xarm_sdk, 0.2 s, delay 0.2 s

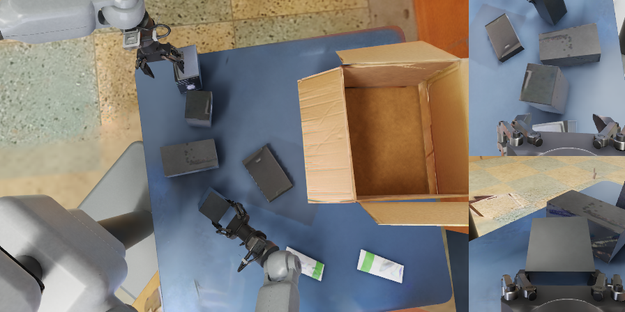R 301 -218 75, -1 80 -60, 100 6 6, 72. L 516 128 282, -10 -37 -92, -69 69 -20, 89. Camera 386 -208 1438, 6 4 -100, 63 -78 1
right.set_servo_cartesian([301.3, -218.3, 74.9, 174.5, -53.1, 97.6])
right.set_gripper_position(682)
left.set_servo_cartesian([516.3, 128.4, 281.9, -167.5, -19.2, -139.4])
left.set_gripper_position(844)

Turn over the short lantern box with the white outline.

right.set_servo_cartesian([301.2, -218.2, 72.6, 174.5, -53.2, 97.6])
right.set_gripper_position(850)
left.set_servo_cartesian([516.2, 128.3, 281.6, -167.5, -19.2, -139.4])
left.set_gripper_position(846)
